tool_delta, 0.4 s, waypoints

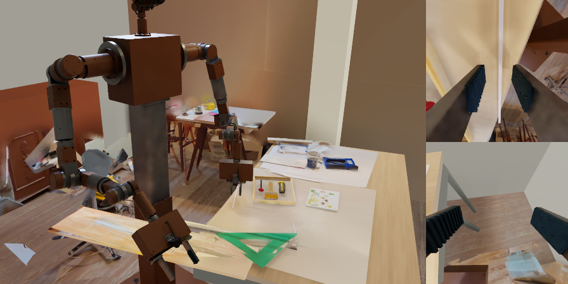R -88 726 912, 57 67 -48, -66 1 -75, 88. L 110 842 1610, 0 100 0, -99 0 16, 33. Base. Camera 873, 0 34 94, 100 0 0

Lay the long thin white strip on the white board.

R500500500500500500500 L500500515500500500488 B500500500
